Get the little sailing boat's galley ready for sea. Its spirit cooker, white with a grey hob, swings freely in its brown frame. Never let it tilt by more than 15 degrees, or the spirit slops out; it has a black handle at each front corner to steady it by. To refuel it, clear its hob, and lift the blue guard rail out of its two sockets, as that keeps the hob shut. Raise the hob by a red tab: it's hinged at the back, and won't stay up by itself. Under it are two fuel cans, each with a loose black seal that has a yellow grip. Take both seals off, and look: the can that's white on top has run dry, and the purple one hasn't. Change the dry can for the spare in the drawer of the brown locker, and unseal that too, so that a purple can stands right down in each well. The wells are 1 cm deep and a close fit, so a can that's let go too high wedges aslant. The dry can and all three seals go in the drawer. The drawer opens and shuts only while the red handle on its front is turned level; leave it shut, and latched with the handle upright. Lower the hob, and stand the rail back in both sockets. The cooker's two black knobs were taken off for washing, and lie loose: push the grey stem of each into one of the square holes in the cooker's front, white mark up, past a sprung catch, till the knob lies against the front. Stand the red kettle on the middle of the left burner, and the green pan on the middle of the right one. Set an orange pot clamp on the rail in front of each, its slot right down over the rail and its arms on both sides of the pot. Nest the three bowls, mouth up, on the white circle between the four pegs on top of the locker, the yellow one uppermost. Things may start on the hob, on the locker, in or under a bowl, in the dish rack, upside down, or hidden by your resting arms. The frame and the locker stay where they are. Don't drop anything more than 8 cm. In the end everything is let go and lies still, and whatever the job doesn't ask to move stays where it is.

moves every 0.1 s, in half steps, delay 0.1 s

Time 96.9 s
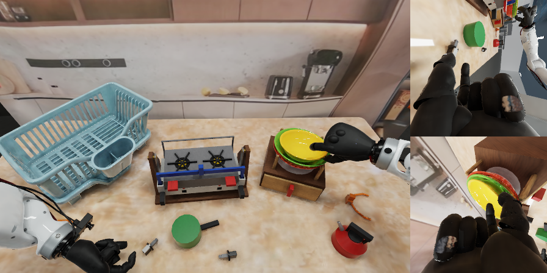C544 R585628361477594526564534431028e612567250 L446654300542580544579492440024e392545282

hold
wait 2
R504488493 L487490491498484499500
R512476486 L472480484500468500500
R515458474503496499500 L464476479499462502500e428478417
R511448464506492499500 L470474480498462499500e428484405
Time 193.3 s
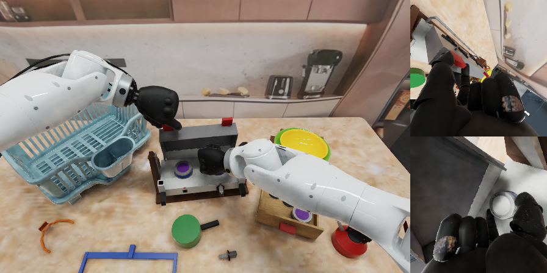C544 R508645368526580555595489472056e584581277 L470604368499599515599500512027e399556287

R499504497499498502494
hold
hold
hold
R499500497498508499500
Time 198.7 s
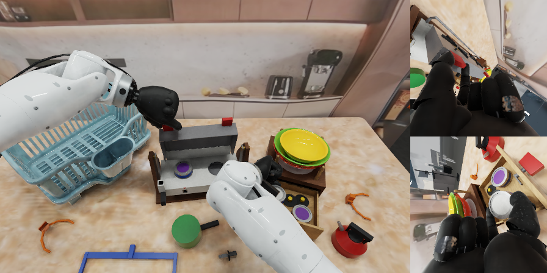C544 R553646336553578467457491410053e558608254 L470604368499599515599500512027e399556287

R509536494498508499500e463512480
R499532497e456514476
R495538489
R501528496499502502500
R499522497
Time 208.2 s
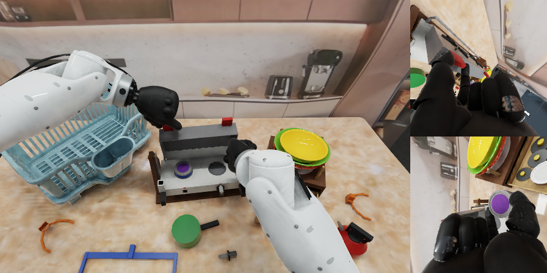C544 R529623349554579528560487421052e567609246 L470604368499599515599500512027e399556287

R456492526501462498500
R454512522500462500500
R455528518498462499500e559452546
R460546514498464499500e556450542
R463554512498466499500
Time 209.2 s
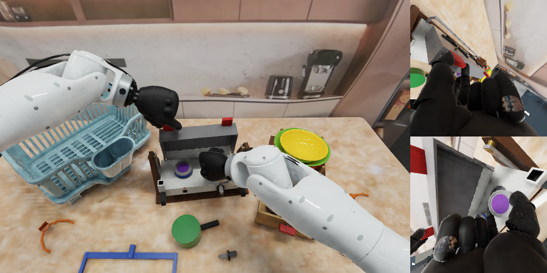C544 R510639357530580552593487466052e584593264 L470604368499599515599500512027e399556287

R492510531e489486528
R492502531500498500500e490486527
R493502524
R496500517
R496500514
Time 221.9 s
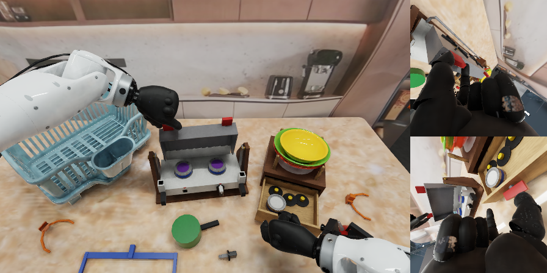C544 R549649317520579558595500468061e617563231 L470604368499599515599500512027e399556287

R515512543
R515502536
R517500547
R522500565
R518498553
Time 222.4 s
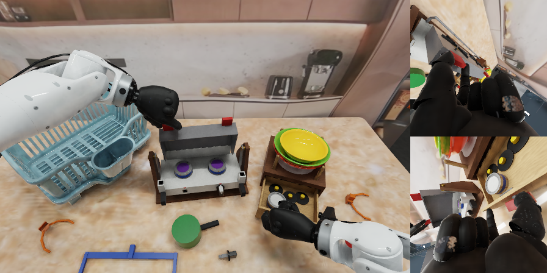C544 R553651328520579558594500467061e615569234 L470604368499599515599500512027e399556287

R518498553
R523500563
R521496552
R519496551
R519500555
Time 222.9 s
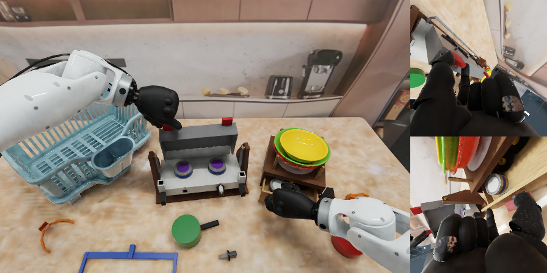C544 R557651339520580557594500467061e612574239 L470604368499599515599500512027e399556287

R521498552
R517496543
R514498538
R513498535
R509498523
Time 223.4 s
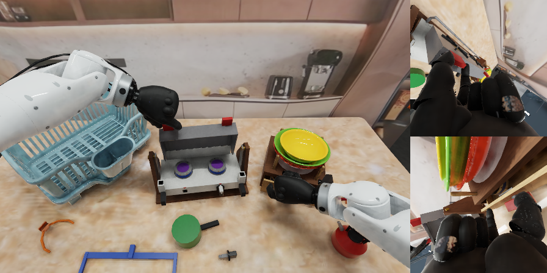C544 R561651349520579558594500467061e610577244 L470604368499599515599500512027e399556287

R507498519
R505498518
R506498516
R505498511
R503500507
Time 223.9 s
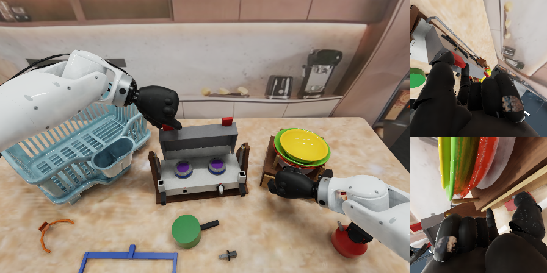C544 R562651352520579558594500467061e609578245 L470604368499599515599500512027e399556287

R498500499
R498498492
R498498489
R500498488
R499500494
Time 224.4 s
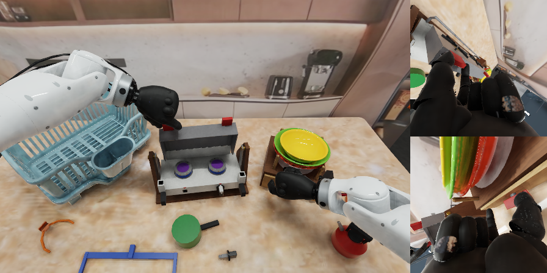C544 R562650350520579558594500467061e609578245 L470604368499599515599500512027e399556287

hold
hold
hold
R504510498
R509518494
R509526489
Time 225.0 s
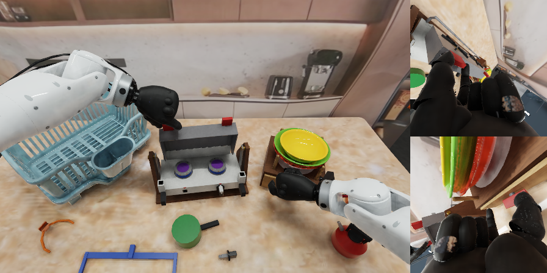C544 R563651350520579558594501466061e609578244 L470604368499599515599500512027e399556287

R508528488
R497530493
R487528498
R482524502
R482518505
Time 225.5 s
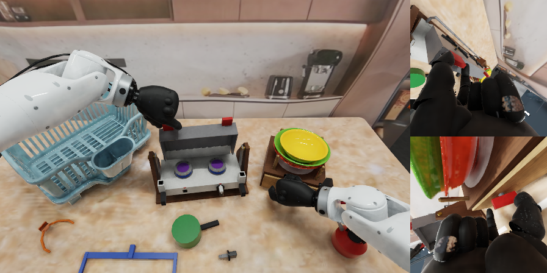C544 R562658349521579558594500466061e608580244 L470604368499599515599500512027e399556287

R486510503
R491502503
R500494493
R509486482
R510490485
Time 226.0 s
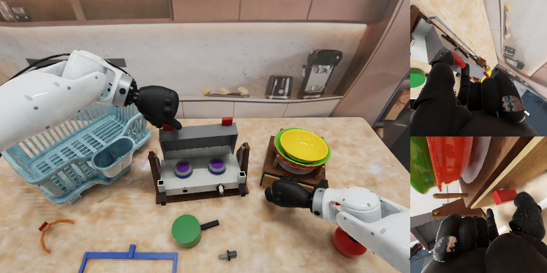C544 R561657348520579558594501467061e608580244 L470604368499599515599500512027e399556287

R498480477
R486464462
R490474472
R493492488
hold
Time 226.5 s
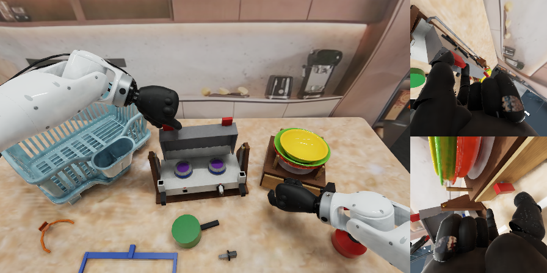C544 R560652343520579558594501467061e612575240 L470604368499599515599500512027e399556287

hold
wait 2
R478488486502490501500
R455474470504478505500
R452474471503478507500
R451484480502474508493
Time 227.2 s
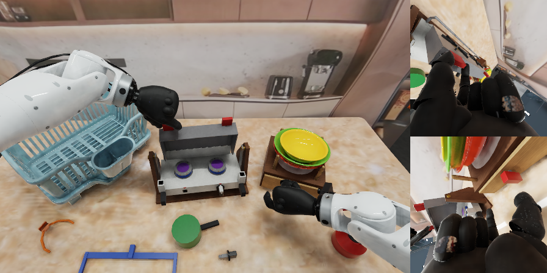C544 R554648339512578561597504477061e612574240 L470604368499599515599500512027e399556287

R443486489503468509493
R443490503505468511490
R444494509505466511493
R470498509503482507500
R476498511502486504492
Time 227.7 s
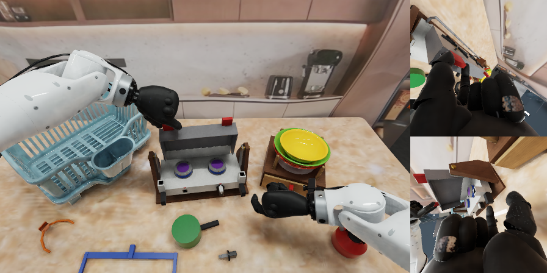C544 R541646338488576563599512503046e609578245 L470604368499599515599500512027e399556287

R467500507503478507492
R463496509504480508500
R483500508502490504500
R485500505501490503492
R482500505501488503492
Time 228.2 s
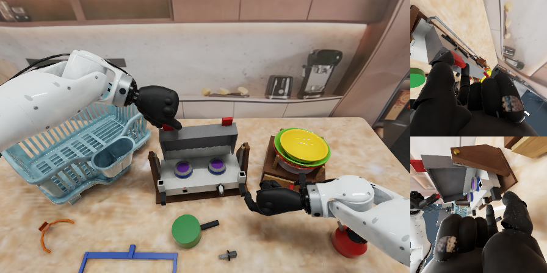C544 R535646338476575562597516518034e605581249 L470604368499599515599500512027e399556287

R481498507503490502500
R484498506503492502500
R483500503501490503500
R483500503501490503500
R485500505501492503500
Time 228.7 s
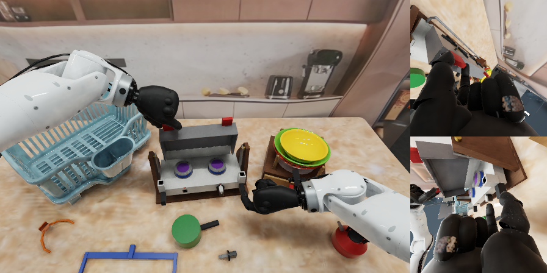C544 R531645339469573561595518526030e602583253 L470604368499599515599500512027e399556287

R489500502
R494500501
hold
hold
R494516506
R491528511
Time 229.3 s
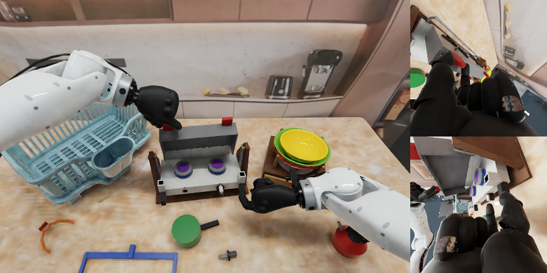C544 R529646340467573560594519528030e600584255 L470604368499599515599500512027e399556287

R492528509
R495522508
R496518507
R494516506
R497512505
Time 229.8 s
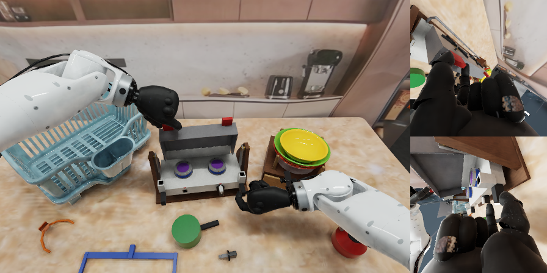C544 R528652342467573560594519528030e596587257 L470604368499599515599500512027e399556287

R497512505
R497512505
R495514504
R498510503
R499504502500498500471
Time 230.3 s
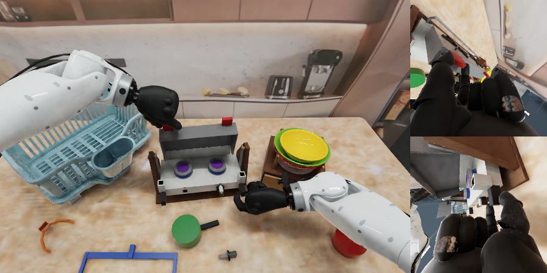C544 R527655343467573560594519528030e594588259 L470604368499599515599500512027e399556287

R500500500502498501471
R499498502502500501492
R499498502500500500492
R500498500500500500492
R500500500
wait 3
L501502491504500501490
R499500502 L502504482509500501490
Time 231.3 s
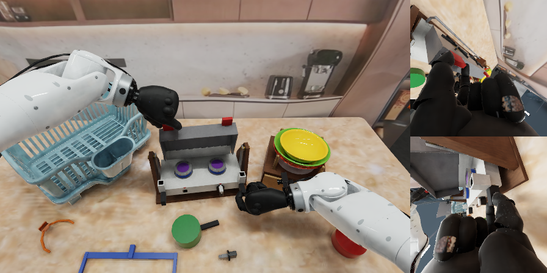C544 R527655343467573560594519529013e594588259 L470604368498599516599500512027e398557285

R499502502503500499492 L503508471513500502490
L504512464518500502490
L505518456519500503490
R499502502 L506522451521500504490
R498502503503500502491 L506526451522502503490
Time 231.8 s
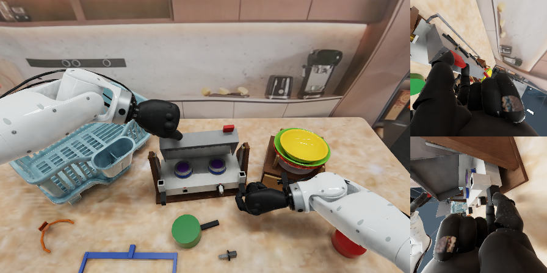C544 R527655343467572561594519529014e594589259 L471607360496594533599500513027e390560277

L506528454522502503490
R499502502 L505532456521502504490
R499502502503500499492 L505536456521502504490
L505542456519500503490
L506546458519500503490
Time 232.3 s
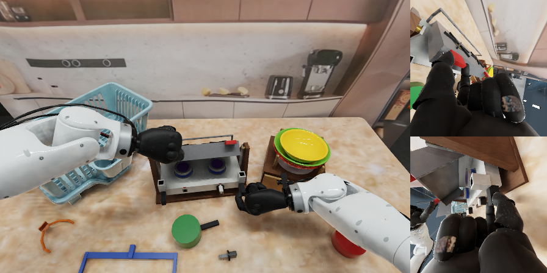C544 R527656344467571562594519529013e593589259 L472614351494584553599499513027e383563268

R499502502 L505548463521502504490
R501502503503500499492 L503550466521502504490
L501550469521500502490
R499502502503500499492 L501550472521498502490
L501550477521498504490
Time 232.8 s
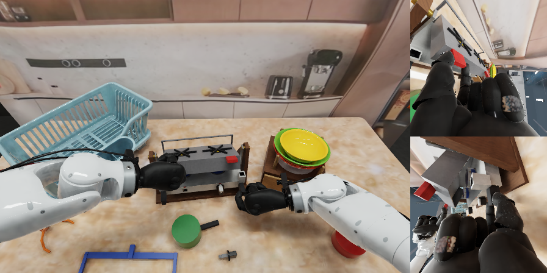C544 R527656344467570563594518530013e593589260 L473625343492571570599499512027e381567262

R499502502502500501492 L500552481521500504490
L500550486518500502490
R501502503502500501492 L499546490515500503490
L498536492512498503490
L498520496506498502490
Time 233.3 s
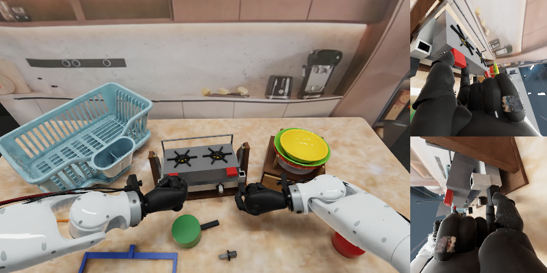C544 R527656344466569564594518530013e592590260 L473635340490557582599500512027e382572260

L498518499504500501490
R499500502503500499492 L498520499506500502490
R499502502 L498520499506500502490
L498518499507500500490
L498512499
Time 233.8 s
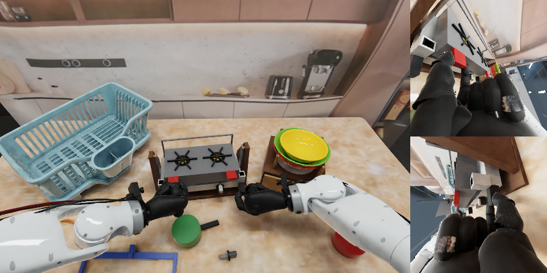C544 R527657345466569564594518530013e592590260 L473639340491552585599500511027e383574260

L497512501504498501490
L497516501506498502490
L497514501
L497508501502500501522
L497504501502500501522
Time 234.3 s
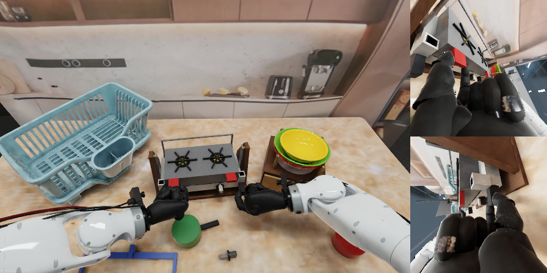C544 R527657345467569565594518530013e592590260 L473641340490549587599500512027e384576260

L497504501500500500517
hold
hold
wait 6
L503484473
L505470448497500501500
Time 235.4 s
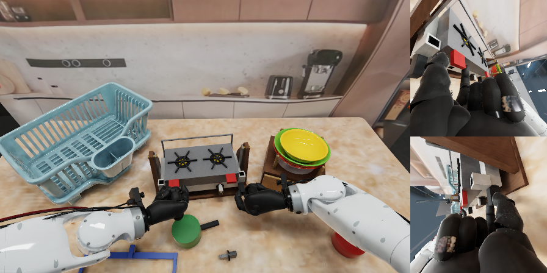C544 R527657345467569565594518530013e592590260 L473640338490549587599500512040e383575259

L503478459
L495492471488500500500
L481502471478500500500
L474506471472502499500
L471510479468504498500
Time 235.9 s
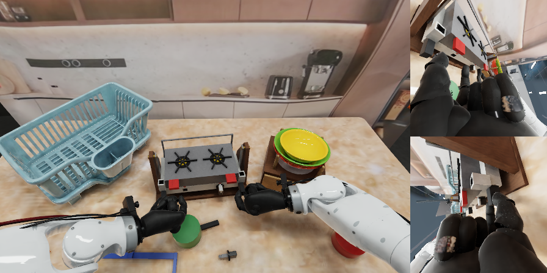C544 R527657345467569565594518530013e592590260 L471640328491563577599501511040e379571255

L469514482467504500496
L468512484467502500500
L467514485467502500500
L464516486469502499500
L464516486467502500500
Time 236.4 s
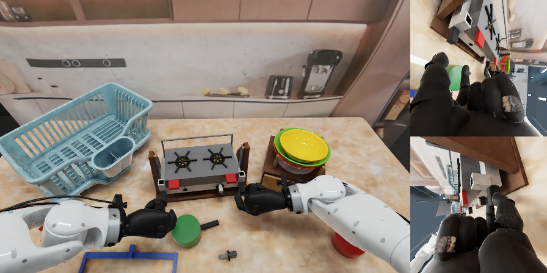C544 R527657345467569565594518530013e592590260 L464645321496585553600501506040e376565253

L463518483467502500500
L464516489468500501500
L462520485466500501500
L466516487467502500495
L467518485468502498495
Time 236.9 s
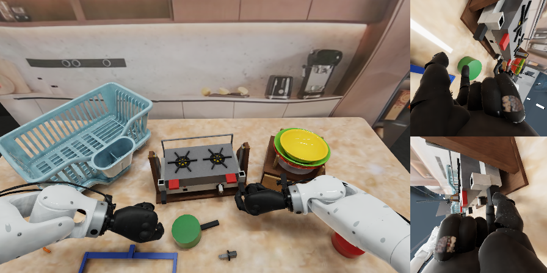C544 R527657345467569565594518530013e592590260 L456650315497598522600502503037e376564254

L467520485468502498500
L466522482467502500500
L469518485468502501500
L474516488474502500500
L478512493478500500500
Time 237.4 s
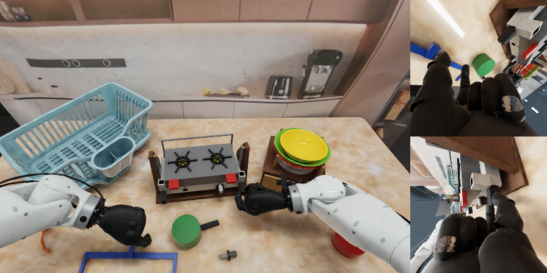C544 R527657345467569565594518530013e592590260 L449655309500600493600500500035e378565257

L485508497487500501500
L488506500493500500495
L489506495490502501495
L489506495487502501500
L491506496488500500500
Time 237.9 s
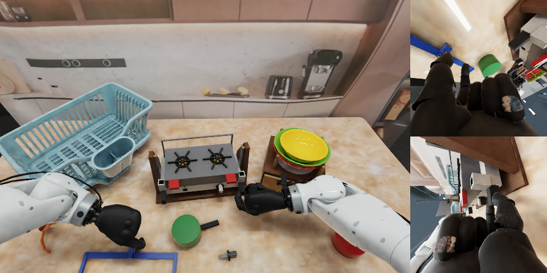C544 R527657345467569565594518530013e592590260 L446657308500598481600500499029e380567260

L489506495488500500500
L487506494490500501500
L493504500
L496502502
hold
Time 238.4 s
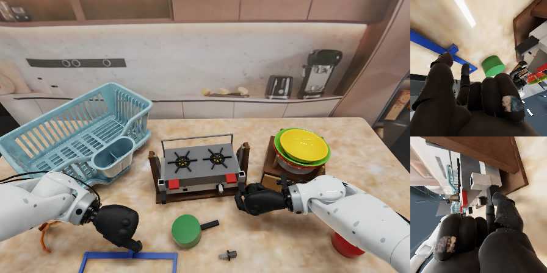C544 R527657345467569565594518530013e592590260 L444658306500597475600499499029e381568262

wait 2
L498524499
L496548495
L497550491
L496540492
L498524496
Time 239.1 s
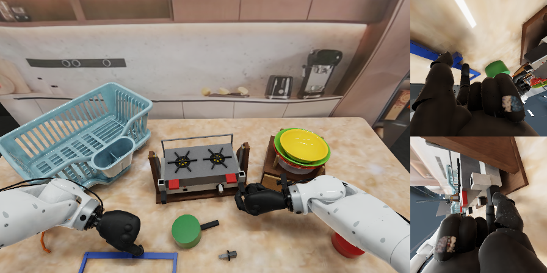C544 R527657345467569565594518530013e592590260 L444666306500597475600500499029e383571263

L499514497
L498508499502500501473
L499506497501500503473
L499502497499500502494
L498502499500500500494
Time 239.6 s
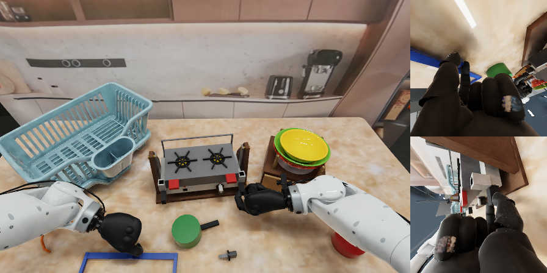C544 R527657345467569565594518530013e592590260 L444668306500597475600500499012e384572263

L498502499500500500494
L498490499
L498478499
L499454502
L501434503
L504454505
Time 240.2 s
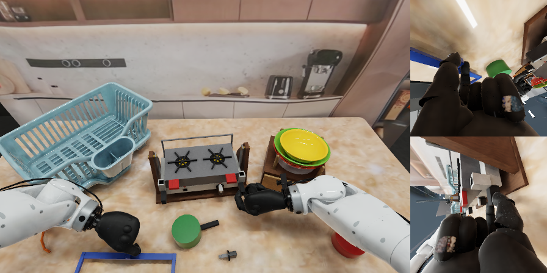C544 R527657345467569565594518530013e592590260 L444660305499597475600501499012e382569262

L504484505
hold
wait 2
L500458507516500501494
L500418512533500500494
L501396517540500500494
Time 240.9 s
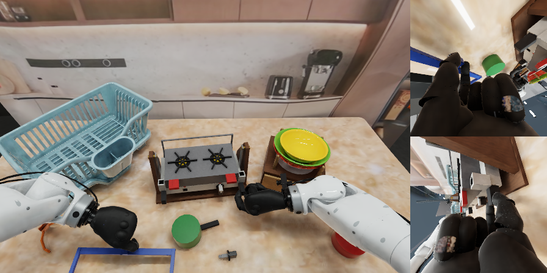C544 R527657345467569565594518530013e592590260 L443651307498599486600502500012e377563256

L507396512539502499494
L513402516539502499494
L516408520540502500494
L532420524540500500494
L543432529539498502494
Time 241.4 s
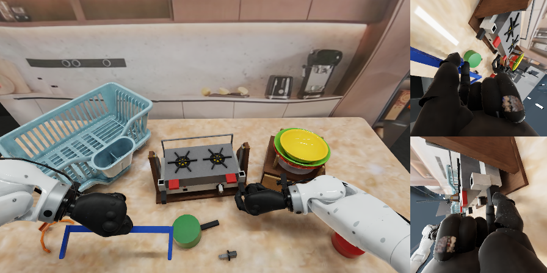C544 R527657345467569565594518530013e592590260 L446628312497597522600503501012e370552244

L554452531535498501494
L557466533532498499494
L552476527524498499494
L555480526522498500494
L560482532526498500494
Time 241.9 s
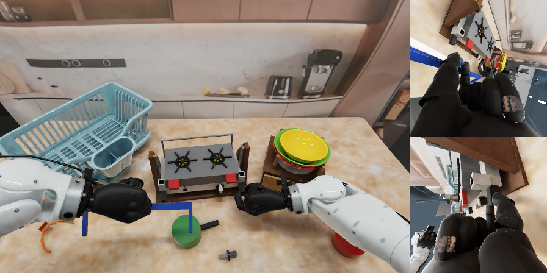C544 R527657345467569565594518530013e592590260 L458620321494588547600504506012e371553246

L562482529524498499494
L559482527524498499494
L561480531526498500494
L555482526523498501494
L554478524526500500494
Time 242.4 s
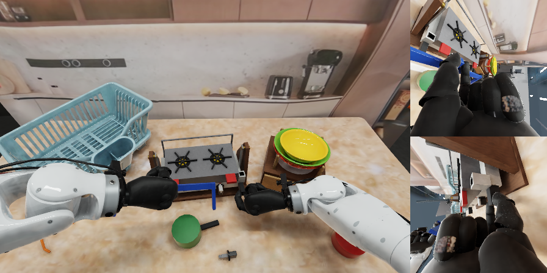C544 R527657345467569565594518530013e592590260 L473615329491574567600503509012e375559255

L556474527529500500494
L549478520522500500494
L547486526526500500494
L550490537535500501494
L547512541533500500494
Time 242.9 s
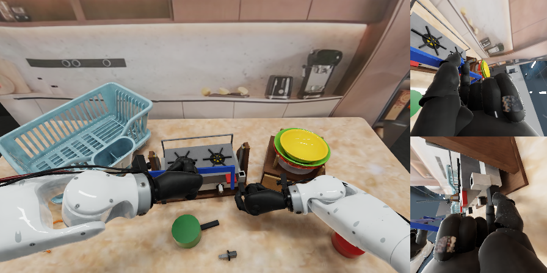C544 R527657345467569565594518530013e592590260 L487609337491552585599502510012e382566264

L533530541528498501494
L520534532519498503494
L512528525516498501494e523532508
L509524523514498500494e521528504
L507524519509498501494
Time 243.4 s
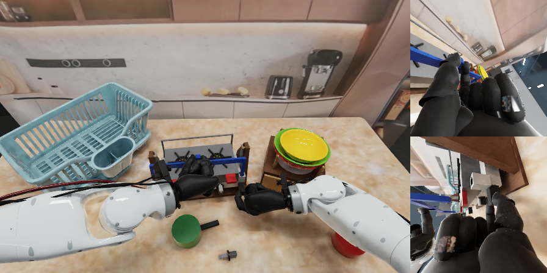C544 R527657345467569565594518530013e592590260 L493616345489534593599501511012e390574270

L505516518509498501494
L504512512507500500494
L503514509506500499494
L503512509507500500494
L505512511
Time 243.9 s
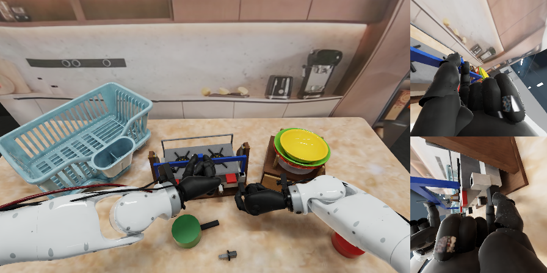C544 R527657345467569565594518530013e592590260 L494619349489528595599500512012e393578271

L505512511504498501494
L503506507
L502504501
hold
hold
